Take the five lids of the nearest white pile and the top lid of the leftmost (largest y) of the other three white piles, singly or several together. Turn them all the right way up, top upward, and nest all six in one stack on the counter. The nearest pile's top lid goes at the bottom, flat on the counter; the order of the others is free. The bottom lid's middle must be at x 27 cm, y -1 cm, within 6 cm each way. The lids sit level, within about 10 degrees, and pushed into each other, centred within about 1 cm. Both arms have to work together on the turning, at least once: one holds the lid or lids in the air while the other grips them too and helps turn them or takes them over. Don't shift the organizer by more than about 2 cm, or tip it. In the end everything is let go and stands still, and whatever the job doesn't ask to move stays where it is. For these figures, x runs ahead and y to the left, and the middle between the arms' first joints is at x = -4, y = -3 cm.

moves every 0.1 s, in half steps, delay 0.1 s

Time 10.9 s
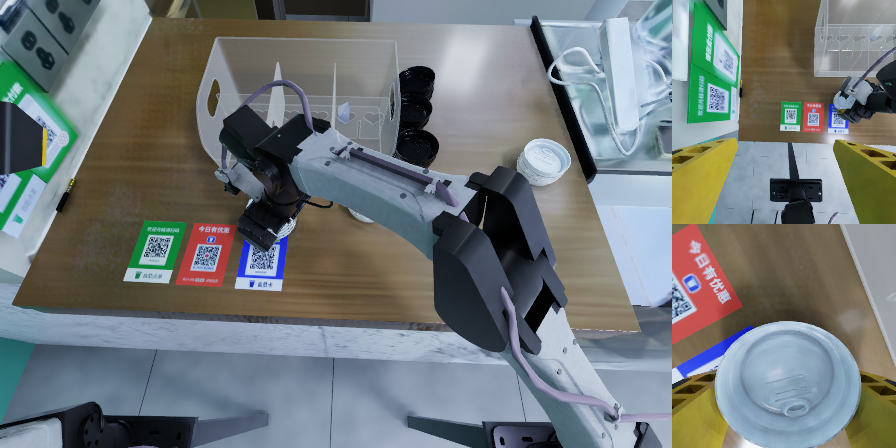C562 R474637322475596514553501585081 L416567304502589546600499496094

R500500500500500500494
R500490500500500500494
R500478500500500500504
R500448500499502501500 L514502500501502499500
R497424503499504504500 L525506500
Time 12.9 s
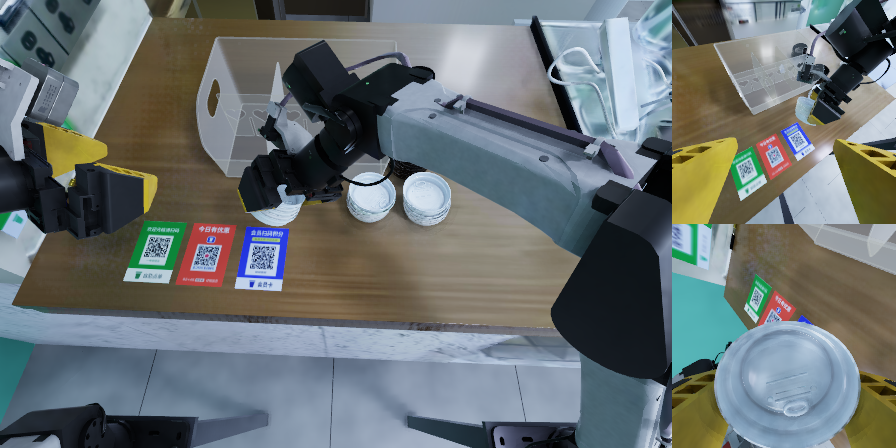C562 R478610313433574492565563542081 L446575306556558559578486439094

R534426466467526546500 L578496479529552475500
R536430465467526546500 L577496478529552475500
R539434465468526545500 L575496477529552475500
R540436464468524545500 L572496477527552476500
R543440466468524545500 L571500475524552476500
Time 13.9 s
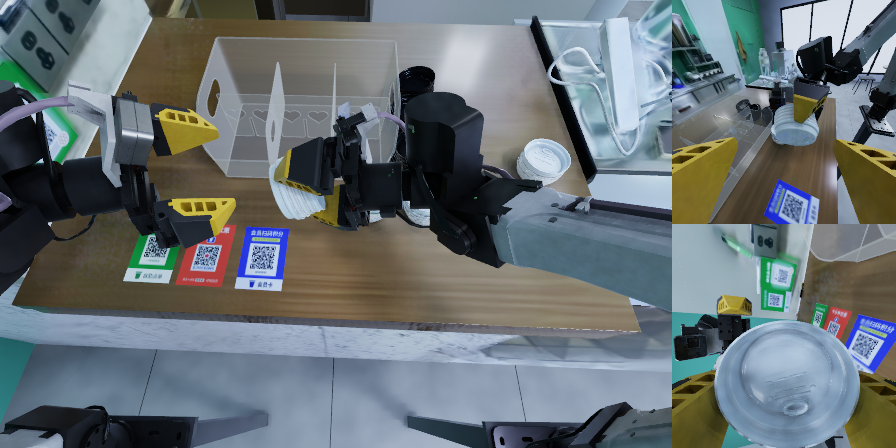C562 R487590307402518510519598509081 L472576307594516530529509405094

R541474485476520527500 L547512474500536486500
R540478492480516517500 L538510476493526490500
R537476495489514514500 L534506481494518494500
R537470495496512513500 L533504482494514497500
R534472495498512510500 L527506488496510499500
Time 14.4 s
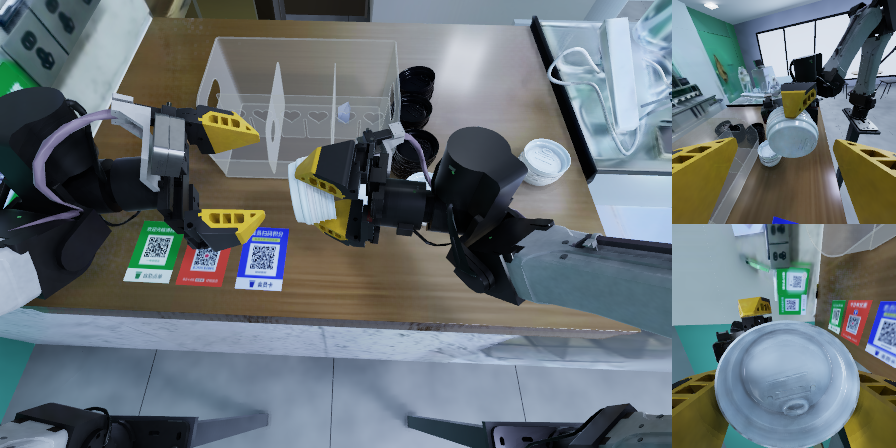C562 R492586304401504517503600496081 L482578304599507513512513401094

R533476496500510508500 L523502492500506497500
R530476496503510509500 L521502496
R530478496503510509500 L520506497497504497500
R531480495504510507500 L520508500
R530480496503508506500 L514508500
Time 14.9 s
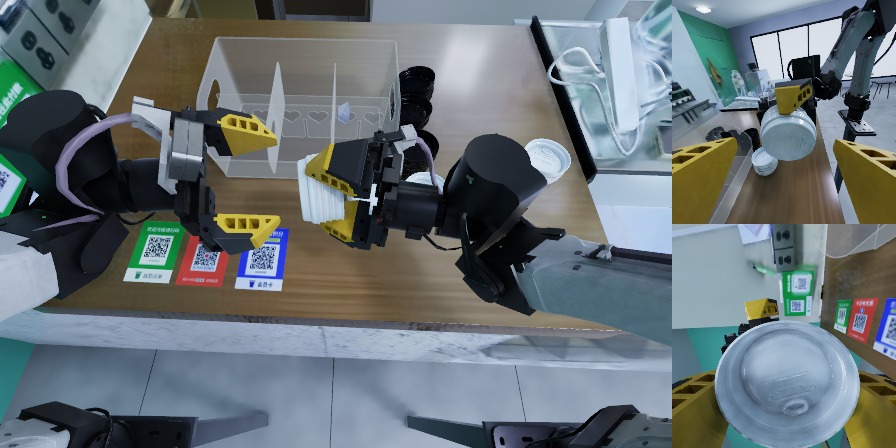C562 R494584303402500519499600494081 L487577303599505509508514401094

R525482497504508504500 L510504499
R521484499504506504500 L504502499
R520486497506506503500 L504502499
R520488497506506503500
R520488497506506503500
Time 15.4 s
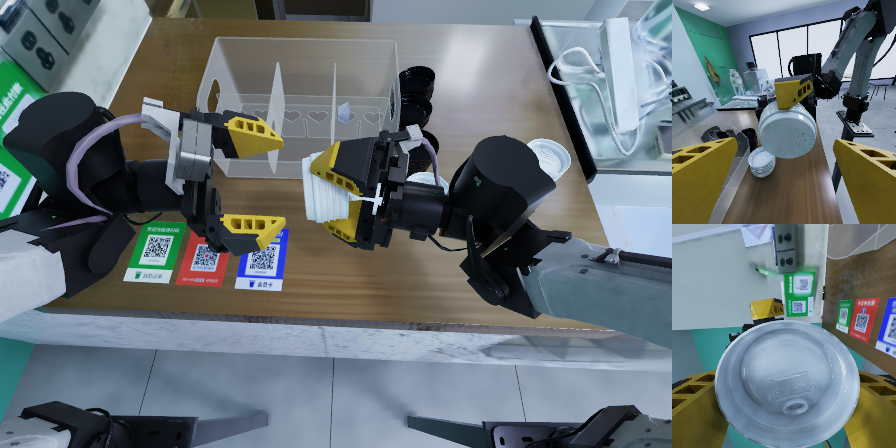C562 R496583302402500520498600494081 L488578303600505508508513401094

R514488500506506503500
R508492500
R504498501
hold
hold
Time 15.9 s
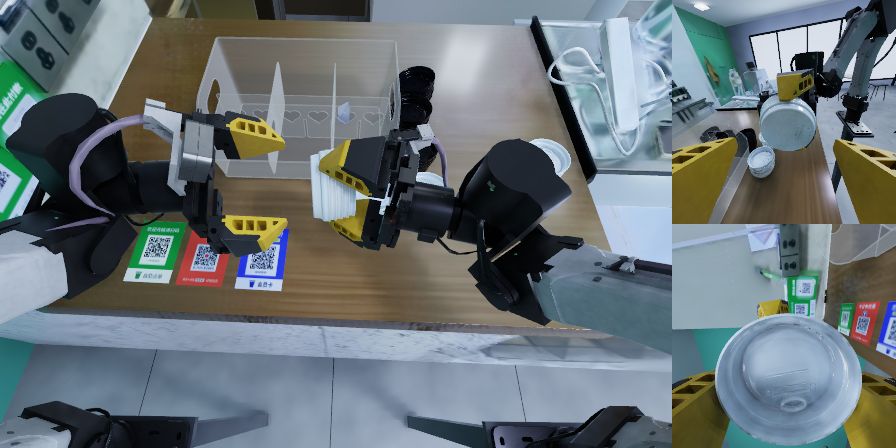C562 R497581303403498523497600496081 L488578303600505508508512401094

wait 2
L506498500501498499500
L514496500501494499500
L531496500499486499500
L542492503500478497500
L548486509500478497500
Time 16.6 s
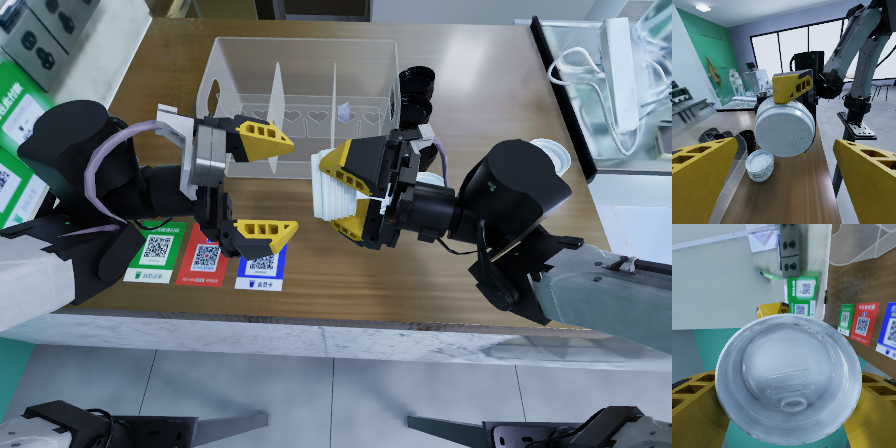C562 R497581303403498523497600496081 L493579301599505511510512401094

L547480516503480497500
L546480522503484497500
L549478527504488499500
L551476532506490497500
L552468530507494496500
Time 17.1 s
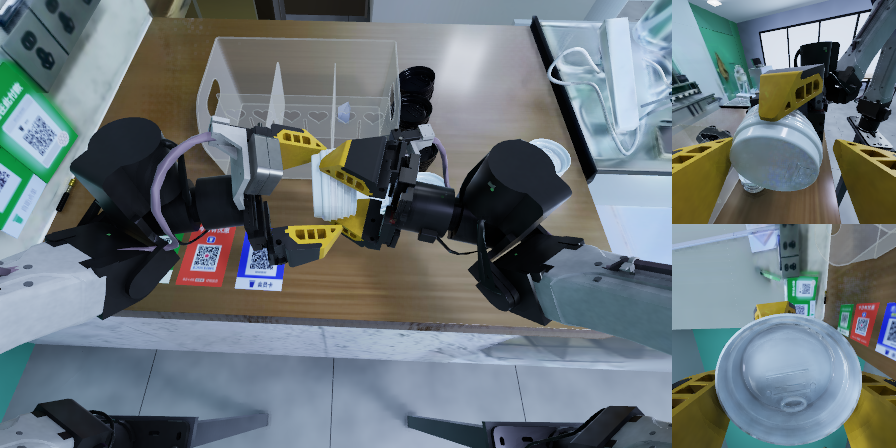C562 R498582303403498523497600496081 L504580302598507517516511402094

L532468524507494496500
L528470520507496496500
L527468519509496494500
L527474516503502494500
L521480516497506494500
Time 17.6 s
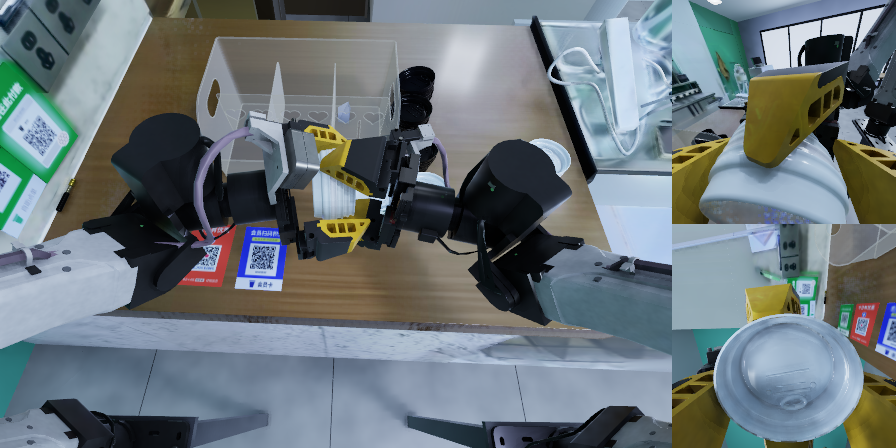C562 R498582303403498523497600496081 L510581304598507518517511402094

L515482513494510494500
L513482507493512493500
L511482503493516493500
L510480502494514491500
L508482503493516493500
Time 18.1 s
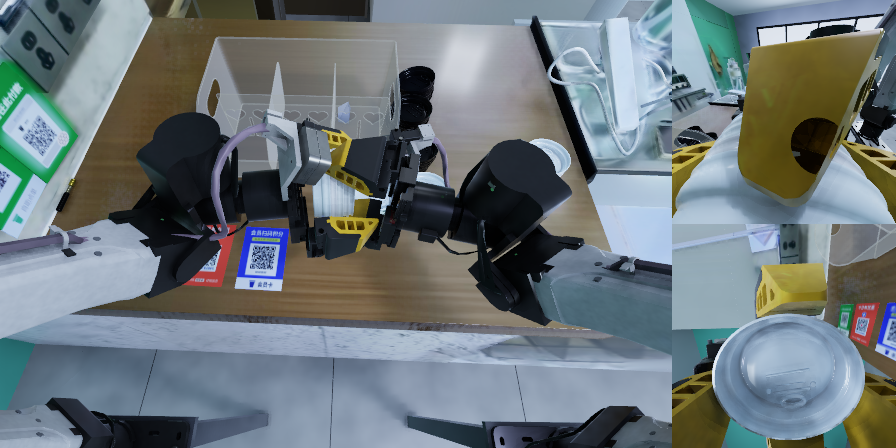C562 R498582303403498523497600496081 L512584305599507513513503401094

L507484504493516493500
L504480504496512496500
L501476507500508494500
L500470508504504496500
L498470510504504496500
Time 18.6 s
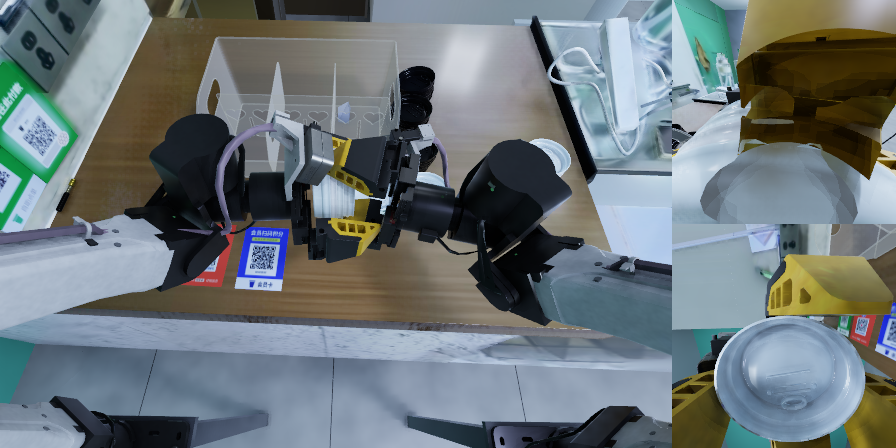C562 R498582303403498523497600496081 L513586304600506506507497400094

L498470510506502494500
L498472510506502497500
L498478510
L500486506
L499492501
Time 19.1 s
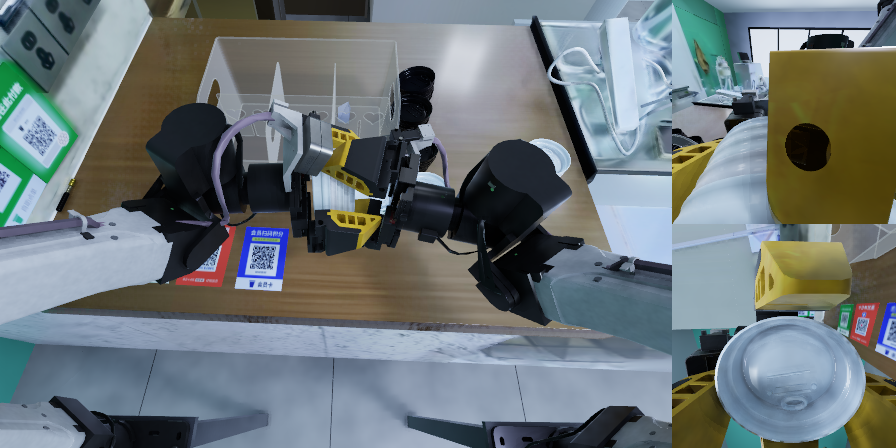C562 R498582303403498523497600496081 L514583305600505506506498400094

hold
hold
hold
hold
L500496500501500499494
L500496500501500499494
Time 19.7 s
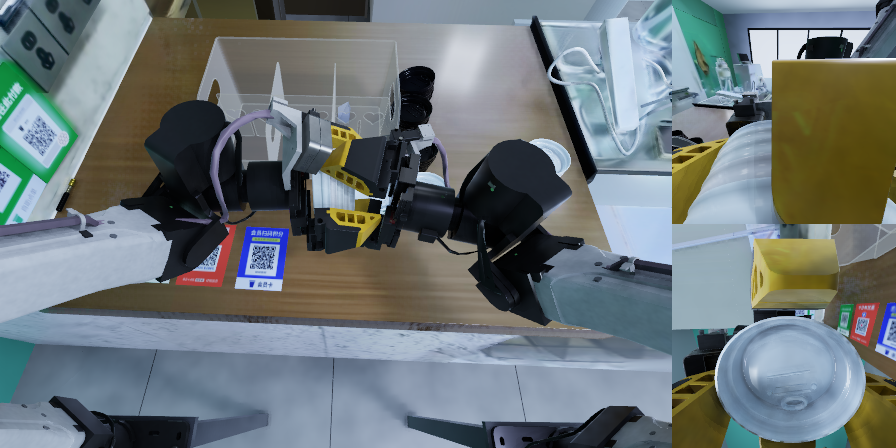C562 R498582303403498523497600496081 L513583305600505505505498400091

L500498500501500499489
L500496500501500499489
L500498500501500499489
L500498503501498499489
L500498503501498499489
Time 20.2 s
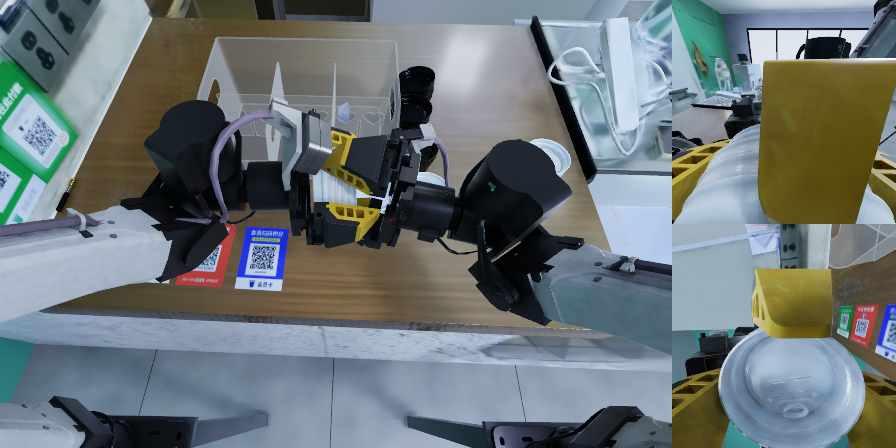C562 R498581303403498524497600497081 L514582305600504505505499400078

R499500496 L499500501500498500489
R499502496 L499500501500498500494
R499502496 L499500501500498500494
R499502496497498500514 L499500501500500500494
R500502497497498500514 L500500500500500500504
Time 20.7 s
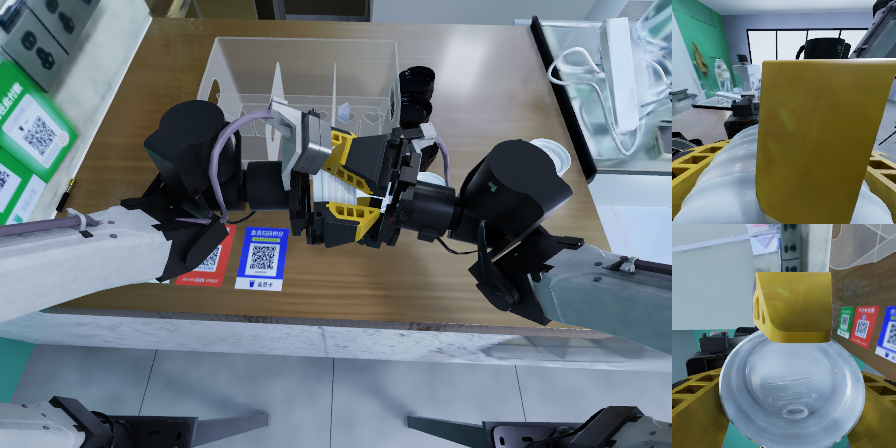C562 R498581303403498524497600497084 L514582305600504505505499400077

R500502497497498500509
hold
hold
hold
R513502504 L490502498
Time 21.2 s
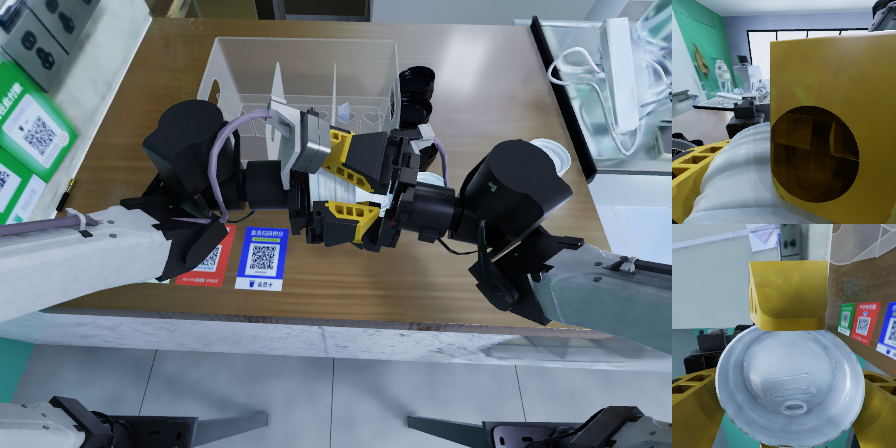C562 R497581302403498523497600496093 L513582305600504505505499400077

R524502504 L479500498
R542502506 L466500497
R554506503 L458498491
R565512503497502491500 L449510483496504510500
R574516503494504483500 L442520478493504518500
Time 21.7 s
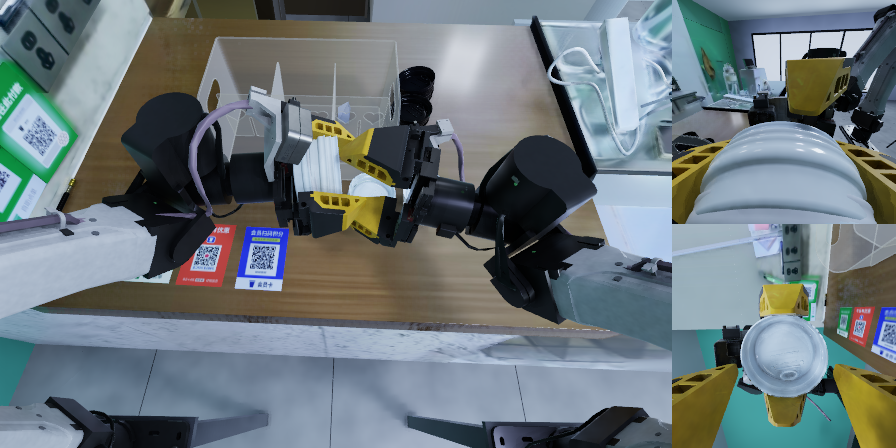C562 R505581304403499525498600494093 L507581308600505508508498400077

R568512503497510472500 L451532478498504530500
R558506505503512463500 L462538478504506538500
R547496513510512459500 L482536484514508543500
R544476530520514458500 L493520499525508540500
R542476540523518455500 L500518508529506541500
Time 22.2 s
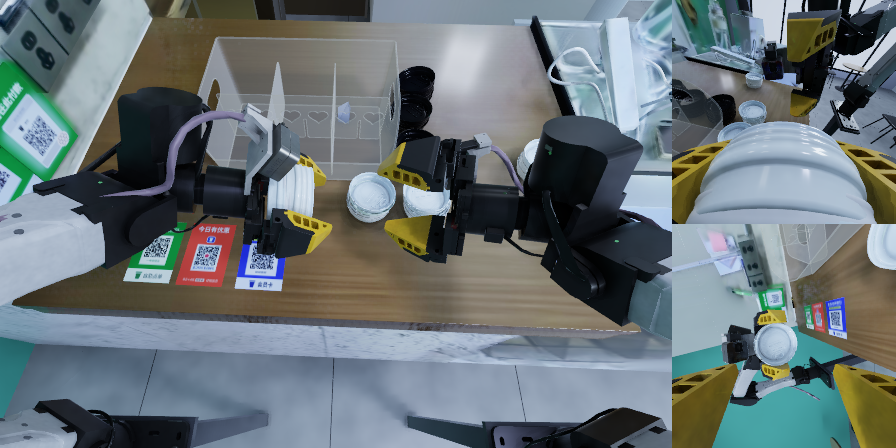C562 R517588303408529527523594476093 L499592304593536505510485402077

R545484546522520454500 L504528510524506544500
R546492550519522451500 L507540507519506548500
R548496554517522449500 L507552510511504551500
R549500556513522448500 L504558510508502554500
R548508557509522446500 L503558511507502552500
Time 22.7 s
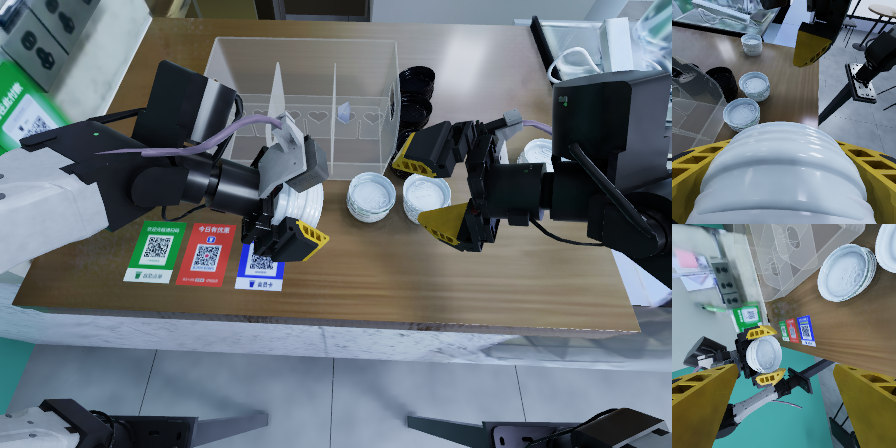C562 R525587306425555536548583472093 L498599303577564504512493401077

R549516556506522443500 L501558510505502554500
R549518556503522443500 L498558510502500554500
R548518551503522443500 L498558510502500554500
R546518550503520443500 L497556508501500555500
R548518549501522443500 L496556507500500554500
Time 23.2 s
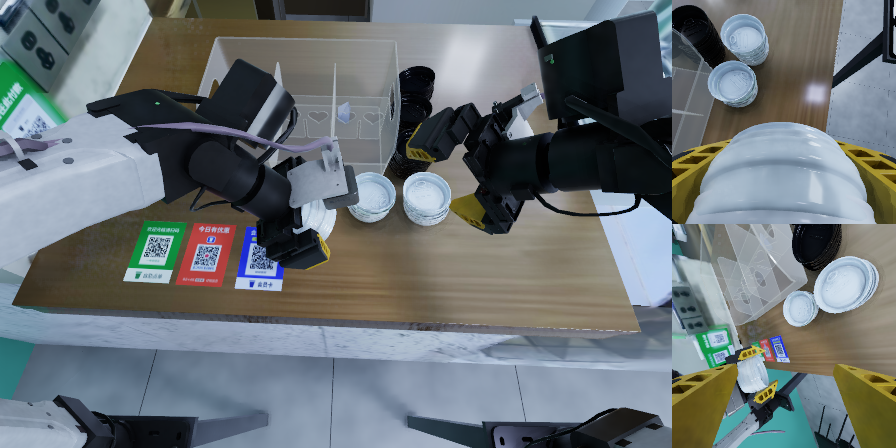C562 R533591312448576539566565462093 L497609303552585503513495401077

R549516547499522442500 L496556507500500554500
R550516549499522442500 L493556507498498555500
R552514547499522442500 L493556507498496555500
R552516547499522442500 L493564507497496554500
R550514546499524442500 L491572506497494554500
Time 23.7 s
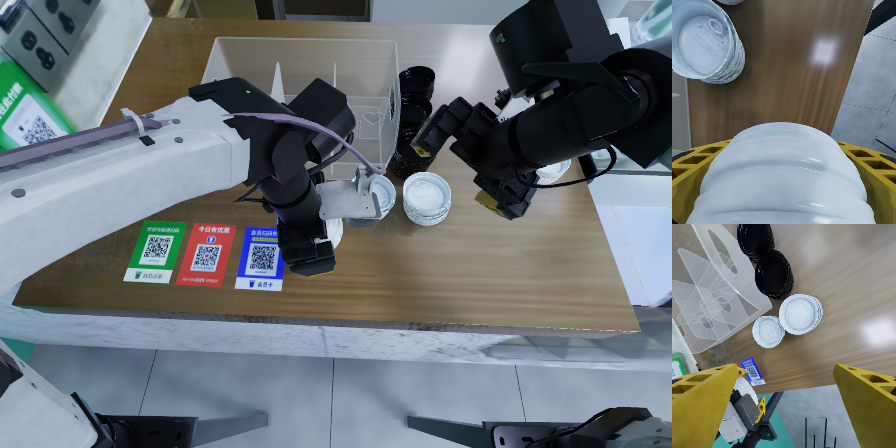C562 R542595317485592537580533450093 L495619304514599499513497401077

R548512543499522448500 L496578504498496538500
R543510541502520456500 L497576503501496521500
R538506536503516463500 L499564499501498510500
R531504529503514469500 L493560490497498508500
R528506529503512472500 L489554480491498511500
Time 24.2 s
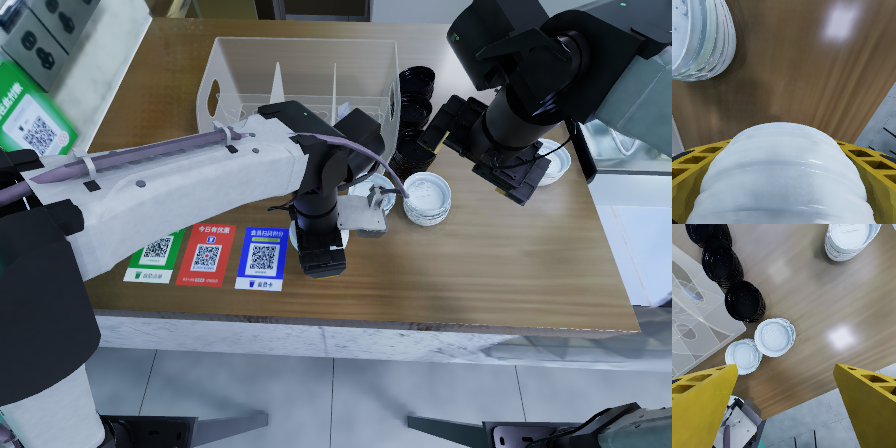C562 R549597321510594533580513442093 L496629307502600502514501401077

R525508529503510477500 L490544479491500511500
R524508527503508480500 L490534479493500510500
R524508524502506482500 L493530479491500508500
R525506523502506482500 L493530479493500507500
R525508523500506483500 L493530479493500507500
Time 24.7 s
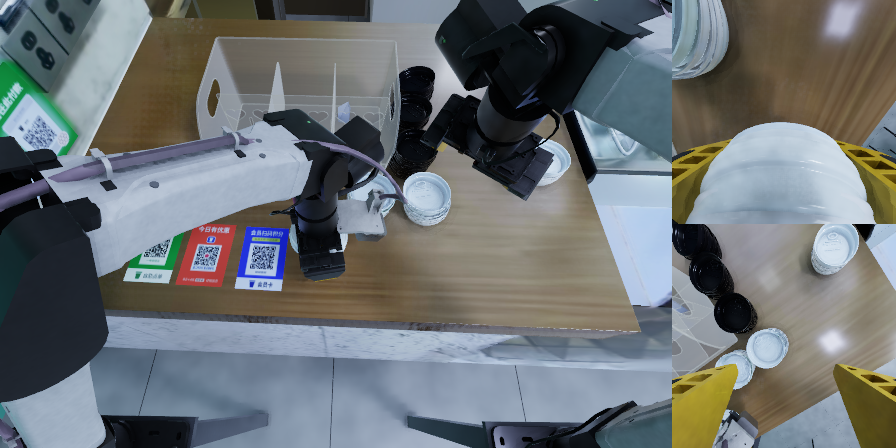C562 R552598323520592533579505439093 L495632306500600501515501401077

R527508524500506483500 L493526482493500507500
R525508523500506486500 L496516490496500504500
R521506521502504487500 L499506496
R517504517502504490500
R515504516502504490500
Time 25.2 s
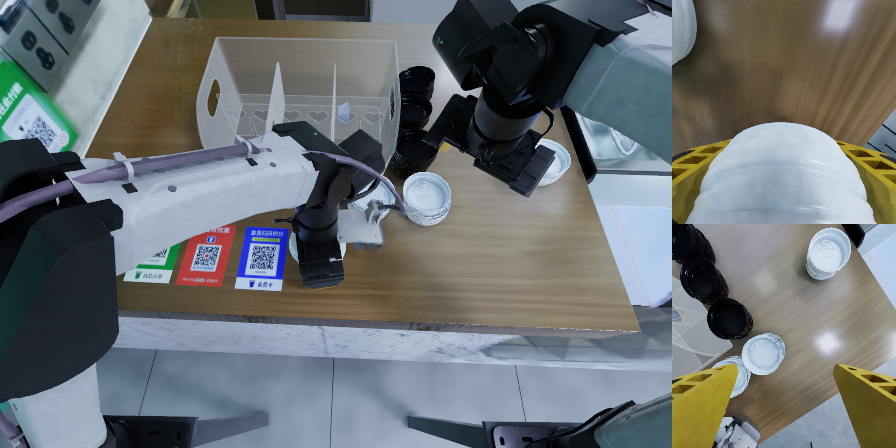C562 R553599324523592532578502438093 L495635304497600498515499401077

R514504517502502490500
R514504517502502490500
R513504513501502493500
R508500509
R504498504
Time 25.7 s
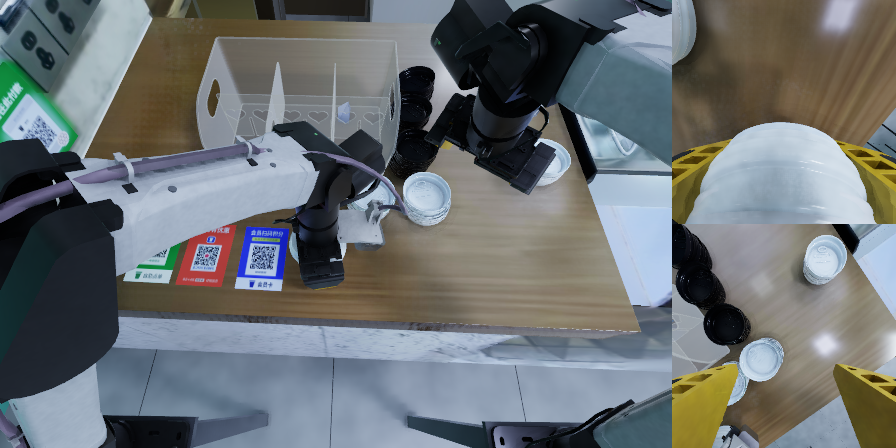C562 R555599326527591532577499437093 L495635304497600498515499401077

hold
hold
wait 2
L499506499
L499512499
L500514500
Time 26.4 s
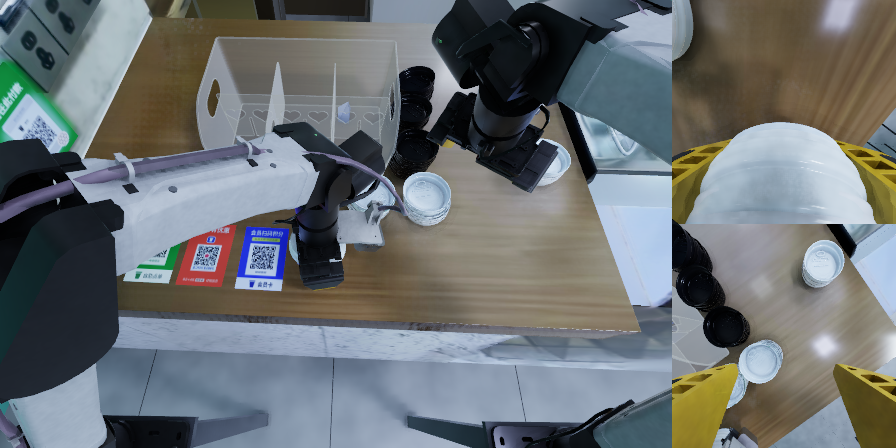C562 R555599326527591532578499437093 L494636303497600498515498401077

L503514503
L503518503
L503520503
L501520501
L501518501
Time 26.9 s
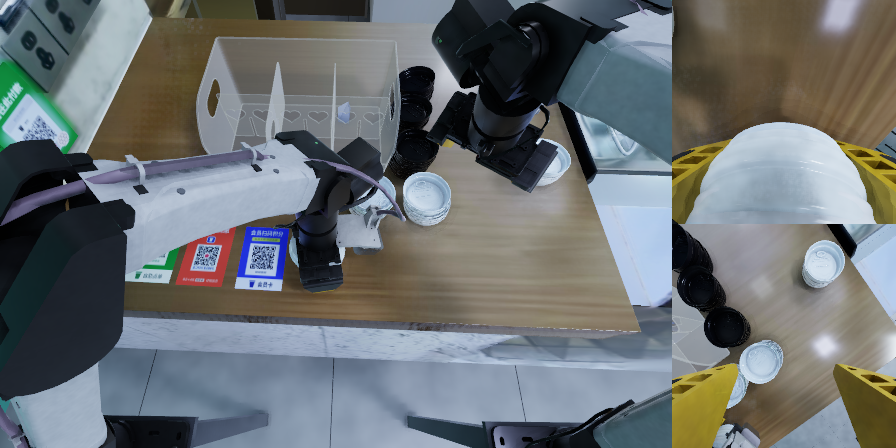C562 R555599327527591532578499437093 L494638304497600498515498401077

L501518501
L503518503
L500500500
L500500500
hold
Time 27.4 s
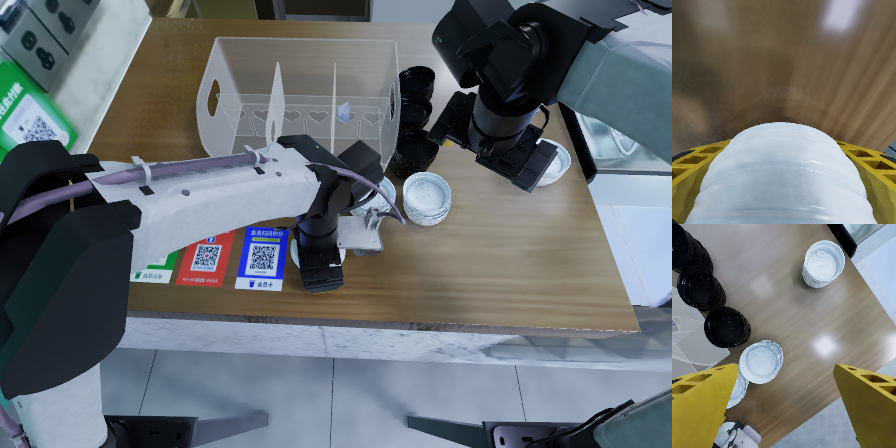C562 R555599327527591533578499437093 L494639304497600499515499401077

hold
L500500500500500500514
hold
L500500500500500500496
L500500500500500500489
L500500500500500500495
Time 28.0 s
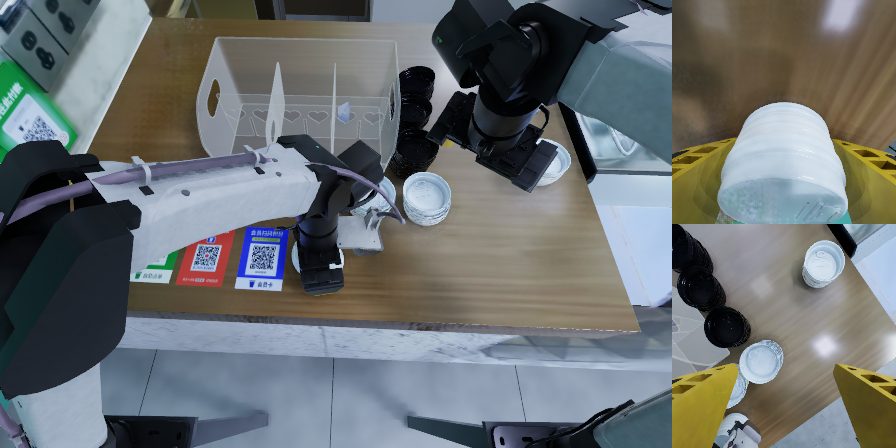C562 R555599327527591533578499437093 L494639304497600499515499401080

hold
hold
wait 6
L500500500500500500514
L500500500500500500514
L500500500500500500507
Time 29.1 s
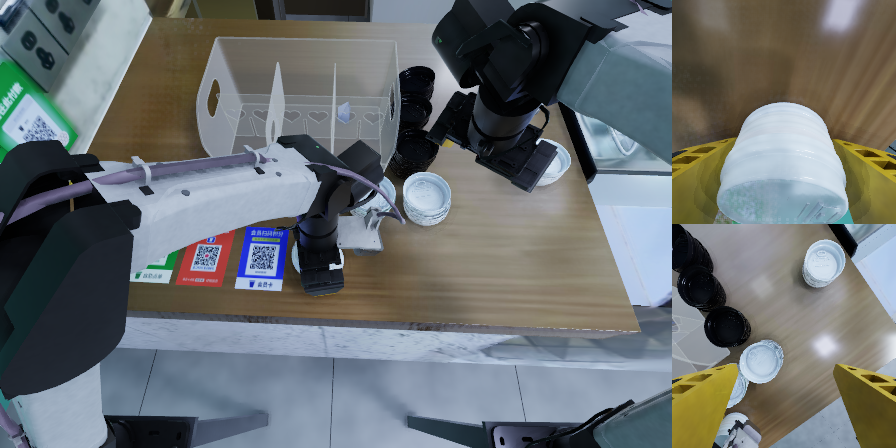C562 R555599327527591532578499437093 L494639304497600499515499401094

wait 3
L501486501
L503472503
L506444506
L513416513504500496500
L521424521509500492500
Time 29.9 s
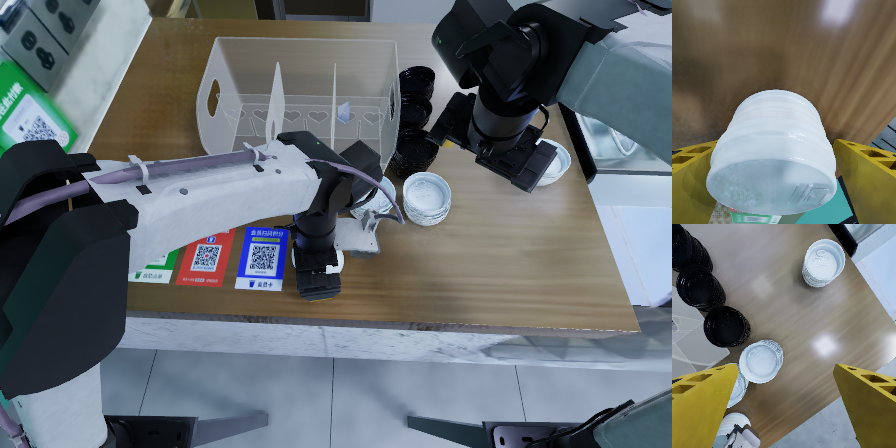C562 R555599326527591532578499437093 L492637302493600495515496401094

R492500500 L517414520513500482500
R483502500 L506402514513500476500
R480502500 L500390511512500472500
R452504500499500501500 L477394508512500461500
R425502498 L453414504510500453500
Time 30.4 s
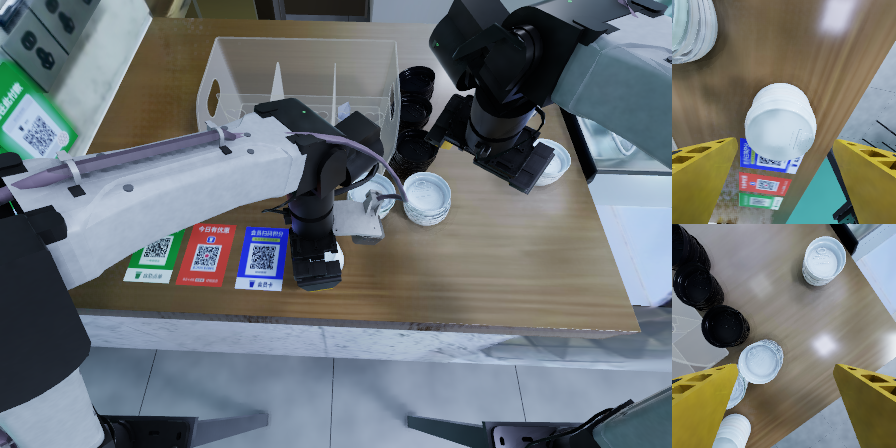C562 R554601326528591530577498437093 L492623303502600499515498401094

R428496501 L455438497507502462500
R425492504503502506500 L459450493507506462500
R421488505503504506500 L462460490506508460500
R412492505501504507500 L453460487506506460500
R405502501501504507500 L452454491509506458500
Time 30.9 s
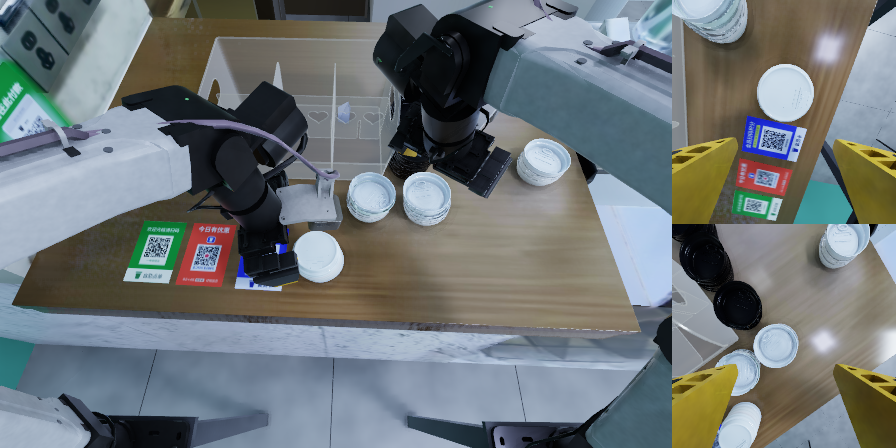C562 R539603326527592528578496438093 L480616302524597502517497402094

R407506499500504508500 L455452488509508455500
R408506501501504510500 L456454487510508456500
R412516499501504510500 L461456488510510459500
R419522498500504508500 L466456488510510465500
R431524495499502507500 L472460491510510470500
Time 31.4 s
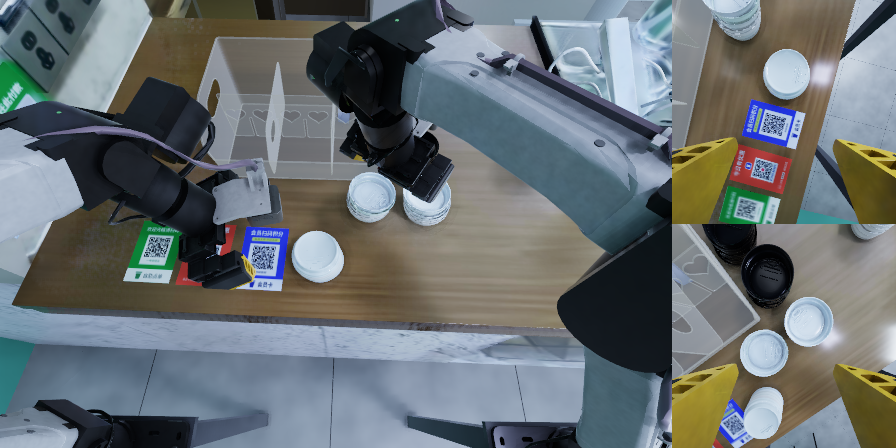C562 R523608326524593526578497437093 L469611300544589505518496402094

R442520495500502506500 L479464490510510476500
R458516497 L490472490509510483500
R467514498 L500476492507508487500
R475514497 L503480494506506492500
R476514498 L501482496506504492500
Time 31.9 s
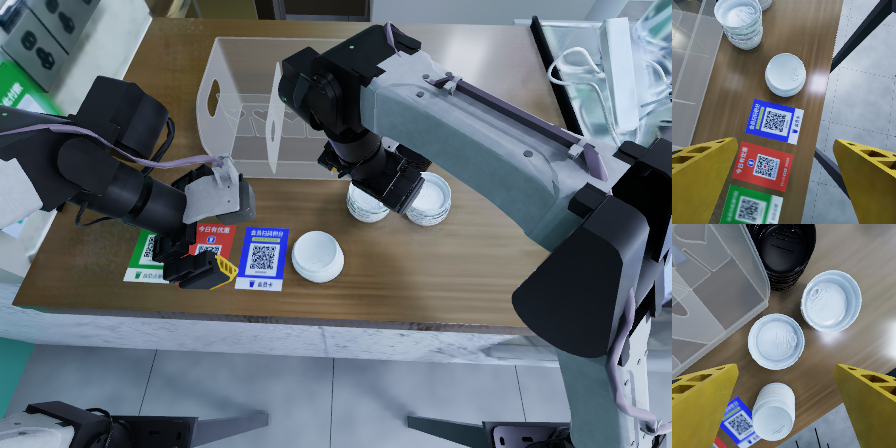C562 R516613326523594525577498436093 L466609299551586505515497401094

R482520493 L501482499506502492500
R483524491 L501482499504502493500
R485526490 L501484499506502494500
R485526490497498500500 L501490499
R486522491 L500494500
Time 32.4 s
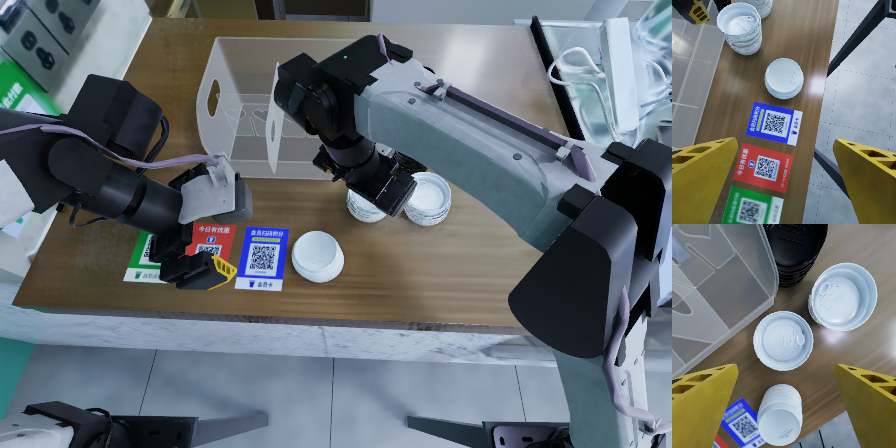C562 R515616326522594526577499436093 L466607299553584506513499401094

R487516490
R489510491
R489508491
R490508493
R490508493
R490506493
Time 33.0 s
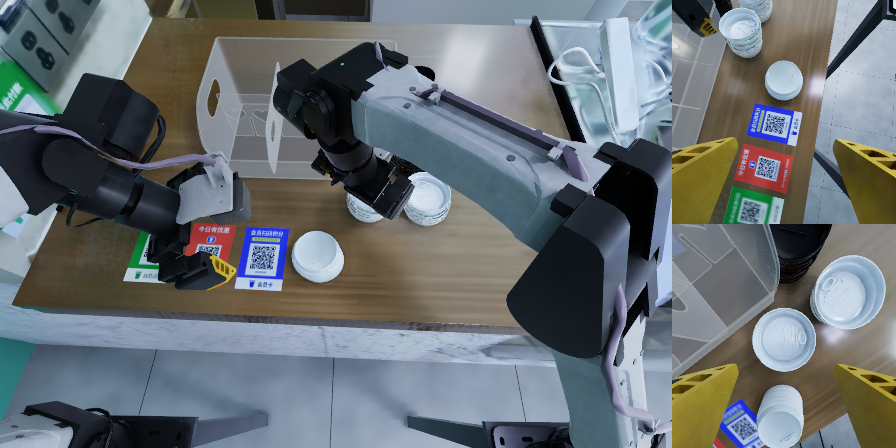C562 R514618326522594525577499437093 L466607299554584506513499401094

R494504494
hold
hold
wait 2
R501506501499500501500
R501512501499500504500
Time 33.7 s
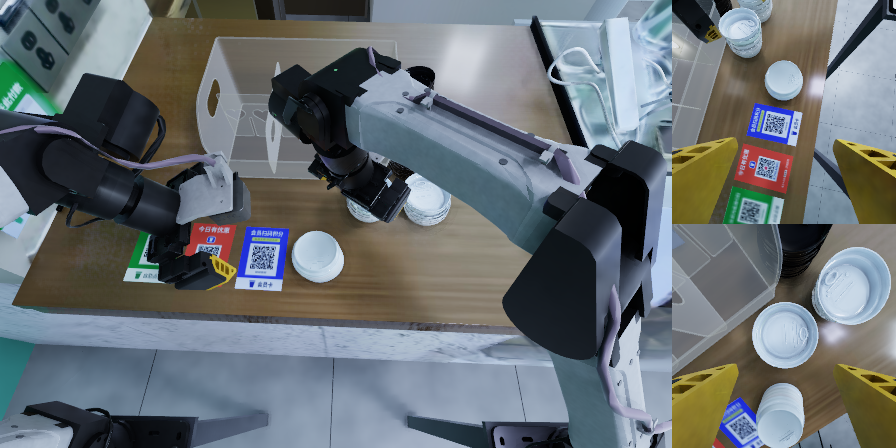C562 R513618325522594525577499437093 L466607299554584506513499401094

R501524501497500511500
R506528500496500518500
R508518500496500516500
R514496509498500513500
R513474521504500513500
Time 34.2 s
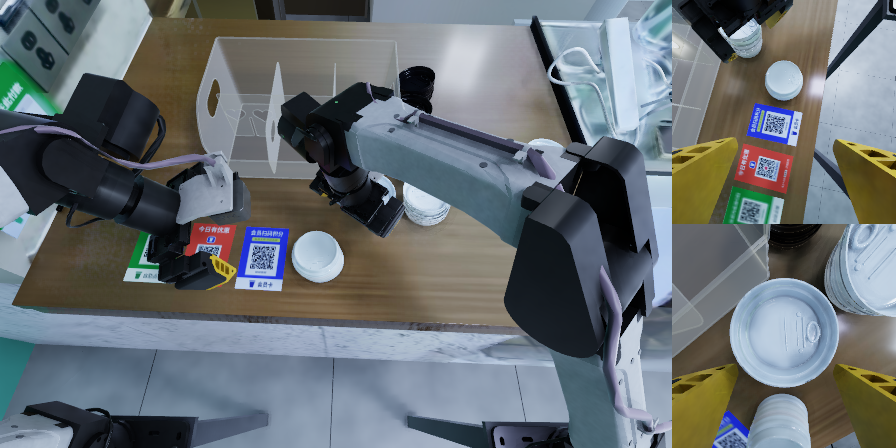C562 R513630324517596520577499436093 L466607299554584506513499401094

R515470524507498510500
R518466524506498509500
R515462519506498506500
R513460521507498507500
R511462523507498507500
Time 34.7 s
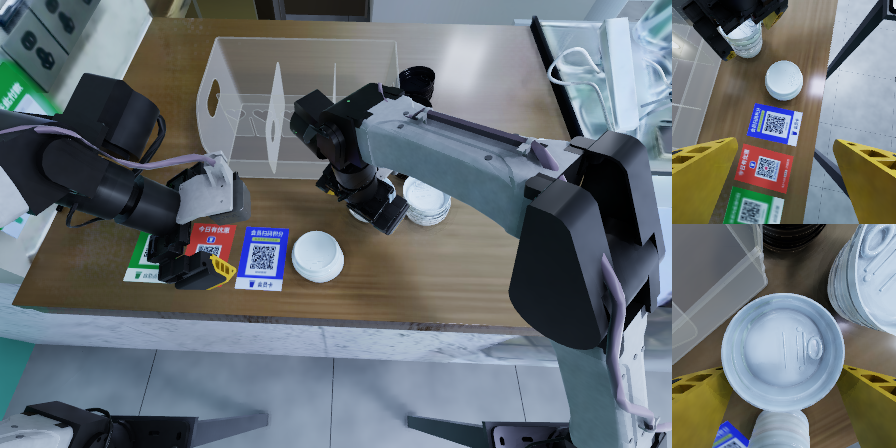C562 R514632326516597519577500436093 L466607299554584506513499401094

R514462526507500507500
R514464526507500507500
R510464521508498506500
R505462520508498506500
R504464516507498504500
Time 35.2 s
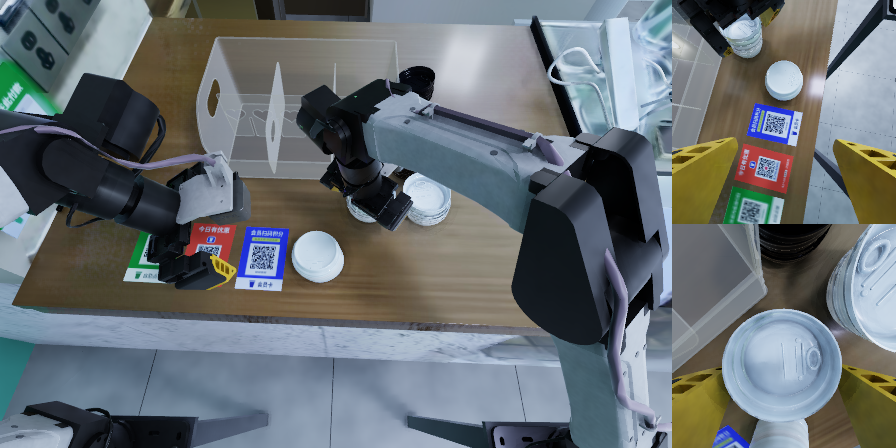C562 R516632328515597519577501436093 L466607299554584506513499401094

R504462516507500504500
R504464516507500504500
R504464516507500504500
R504464516508500506500
R500464514508500506500
R498468510506498506500
